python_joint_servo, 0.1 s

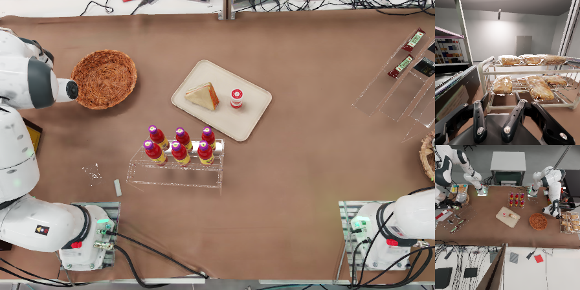R joints -16 41 36 -122 98 133 -162, 516 388 106, 15 96 -25, 99 -15 0, 68. Camera -34 -499 1008, 33 3 -94, 0 -100 -3
arm.servo_j([-0.278, 0.719, 0.635, -2.129, 1.708, 2.326, -2.836])
arm.gripper.move(0.068)

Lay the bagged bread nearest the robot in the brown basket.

arm.servo_j([-0.241, 0.741, 0.637, -2.094, 1.731, 2.346, -2.837])
